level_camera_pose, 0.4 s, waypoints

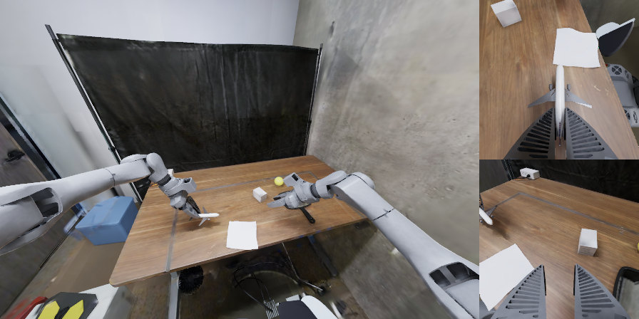R 174 567 549, -51 73 46, 67 0 74, 51. L -207 607 502, 43 90 3, 7 0 -100, 15. Base. Camera 704, 0 50 87, 100 0 0
R544642387449573546567500574051 L448652375543590503507500400015 B500500500

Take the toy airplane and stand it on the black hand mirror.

R528642383437575520532501595051 L473651380543590501502500400000
